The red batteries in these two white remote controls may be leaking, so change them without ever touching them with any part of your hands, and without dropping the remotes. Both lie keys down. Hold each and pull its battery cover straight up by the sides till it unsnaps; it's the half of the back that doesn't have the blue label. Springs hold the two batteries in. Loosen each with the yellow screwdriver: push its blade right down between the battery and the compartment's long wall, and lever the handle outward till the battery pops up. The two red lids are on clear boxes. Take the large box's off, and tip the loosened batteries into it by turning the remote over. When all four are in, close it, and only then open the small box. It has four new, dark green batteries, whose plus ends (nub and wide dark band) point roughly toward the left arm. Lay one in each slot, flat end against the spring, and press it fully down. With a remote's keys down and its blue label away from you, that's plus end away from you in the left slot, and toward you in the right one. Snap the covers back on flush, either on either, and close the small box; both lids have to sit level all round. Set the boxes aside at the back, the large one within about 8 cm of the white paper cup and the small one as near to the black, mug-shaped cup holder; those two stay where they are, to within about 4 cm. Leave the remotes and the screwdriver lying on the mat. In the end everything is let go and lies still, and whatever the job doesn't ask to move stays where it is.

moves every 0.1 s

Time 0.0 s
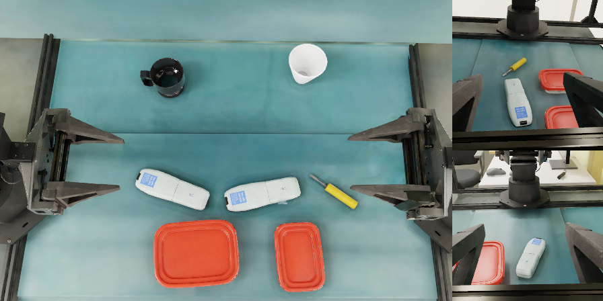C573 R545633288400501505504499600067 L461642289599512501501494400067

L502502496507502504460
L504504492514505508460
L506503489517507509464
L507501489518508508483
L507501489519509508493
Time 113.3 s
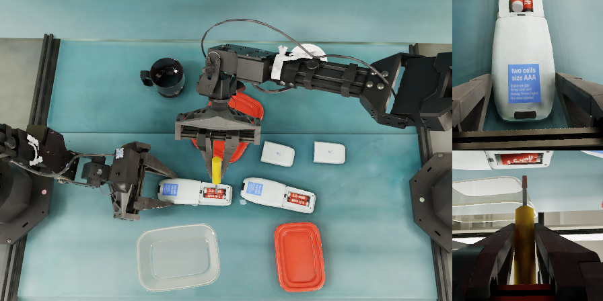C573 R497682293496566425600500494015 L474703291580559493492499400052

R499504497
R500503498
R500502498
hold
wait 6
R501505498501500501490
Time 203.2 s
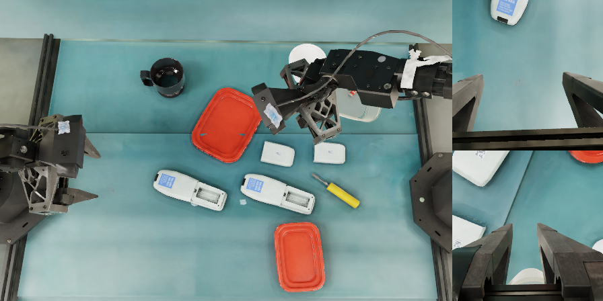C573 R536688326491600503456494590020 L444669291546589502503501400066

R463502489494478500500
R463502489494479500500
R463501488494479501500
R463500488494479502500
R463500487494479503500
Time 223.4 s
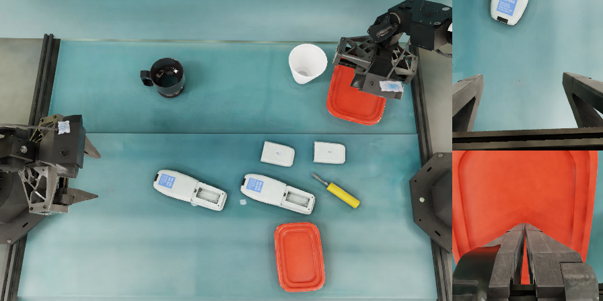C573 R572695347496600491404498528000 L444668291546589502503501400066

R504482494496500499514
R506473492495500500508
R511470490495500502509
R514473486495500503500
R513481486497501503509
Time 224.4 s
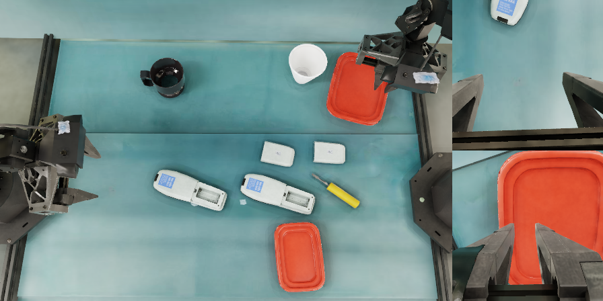C573 R579684340494598480404499528017 L444668291546589502503501400066

R507496493
R504497494
R503498495
R502499496
R501498497
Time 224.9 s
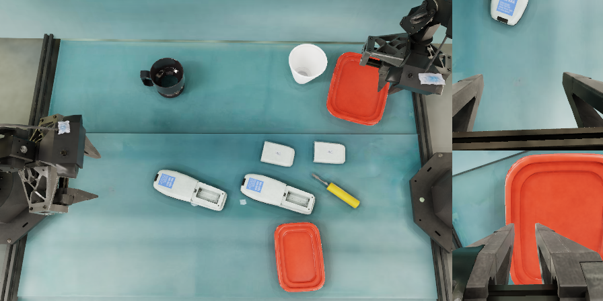C573 R580683338493598479404499528017 L444668291546589502503501400066

R501498498
R501499497
R501499498
R501500498
hold
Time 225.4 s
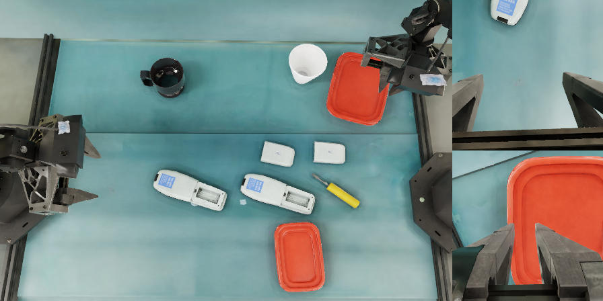C573 R581683338493598479404499528017 L444668291546589502503501400066

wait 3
R494500486499499500500
R488501473500498499500
R482501464500497499500
R480502460500495499500
R481502460501494500500
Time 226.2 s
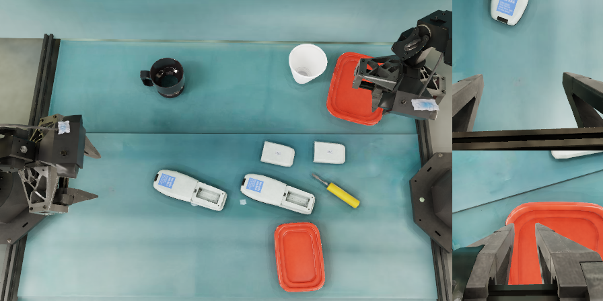C573 R576683325495598479403500525017 L444668291546589502503501400066

R482502461501494500500
R482502461501494500500
R482503461500493500500
R482503460500492500500
R482503460500492499500
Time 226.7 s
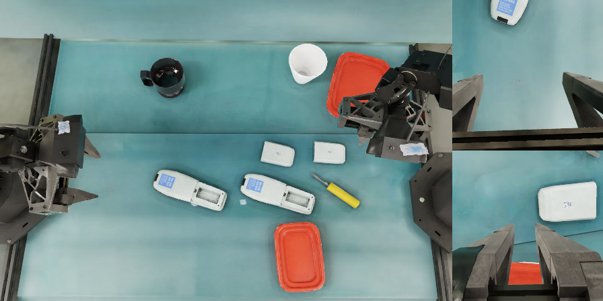C573 R568684309497598480401500515017 L444668291546589502503501400066

R483502460500492500500
R483503460500492500500
R483502461500492500500
R482502460500493499500
R482502460500493499500
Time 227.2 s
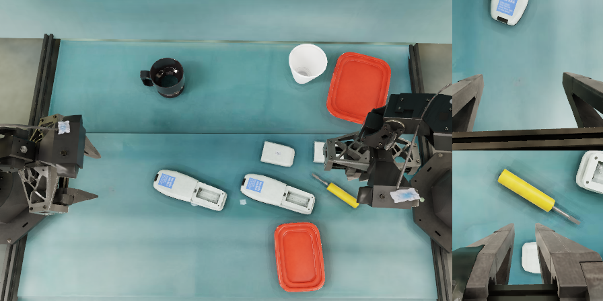C573 R561684291500598480400501504017 L444668291546589502503501400066

R479501460500493500500
R478500461500494501500
R477499460500495501500
R478499460499496501500
R478499459499496501500
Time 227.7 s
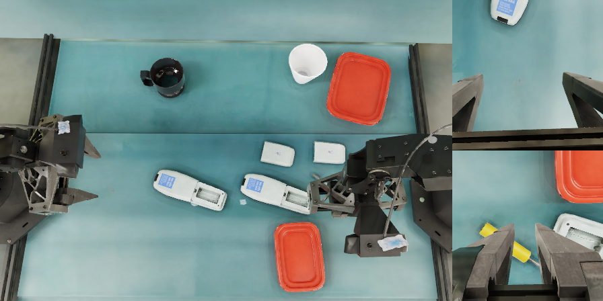C573 R554685275502598479400501496017 L444668291546589502503501400066

R479500462499497501500
R484500473
R486501477
R486501479
R486501478
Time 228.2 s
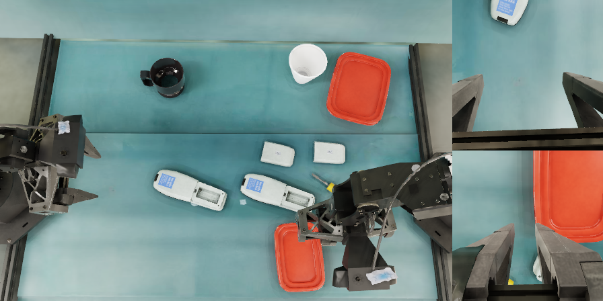C573 R549685264502598479400501494017 L444668291546589502503501400066

R488501481
R489501484
R490501487
R491500487
R491500488
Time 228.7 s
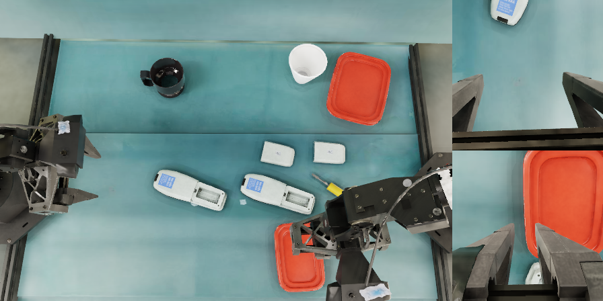C573 R547686260502598479400501494017 L444668291546589502503501400066

R491500487499500502500
R491500488
R492499491
R494499493
R494499494
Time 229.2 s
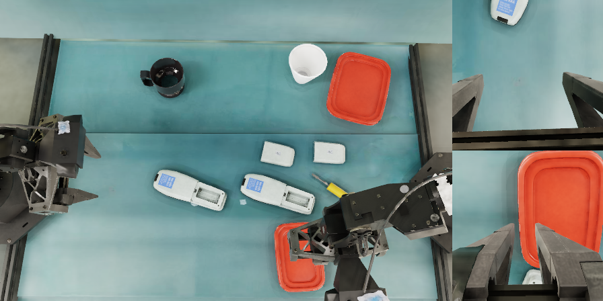C573 R545686257502598479400500494017 L444668291546589502503501400066

R495499494
R495499495
R495499495
R496499496
R497499498
hold
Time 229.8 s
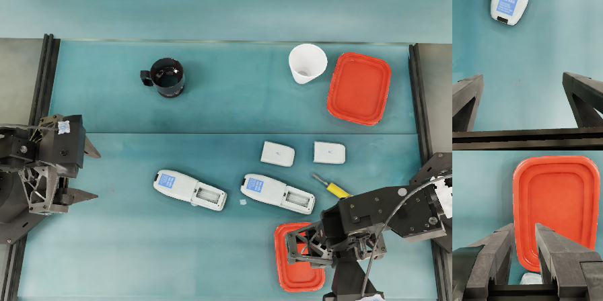C573 R544686256501598478400500494017 L444668291546589502503501400066

hold
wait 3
R503505500505499500500
R506510498511499501500
R508515497514498501500
R511517498516497501500
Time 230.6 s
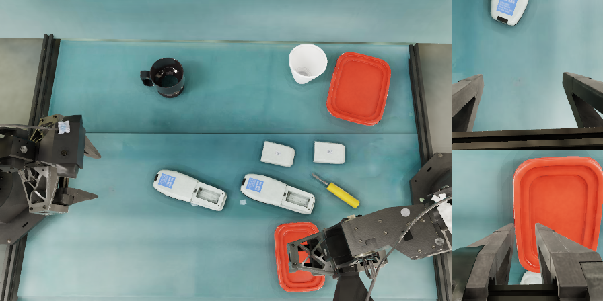C573 R545689255499599490400499494017 L444668291546589502503501400066

R509518502511498500500
R507518503506498499500
R505513505
R504511504
R504511504
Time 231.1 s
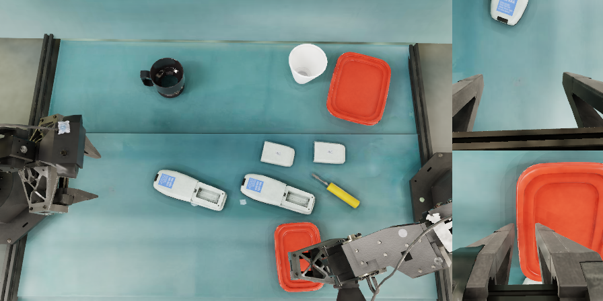C573 R546694254499600496400499493017 L444668291546589502503501400066

R504511504
R504510504
R504509504
R504509504
R505508505
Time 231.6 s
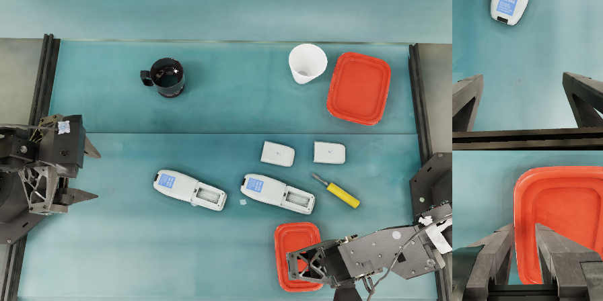C573 R545697254499600497400499493017 L444668291546589502503501400066

R505508505
R505507505
R504505504
R504504504
R504504504
R504504504
R505504505
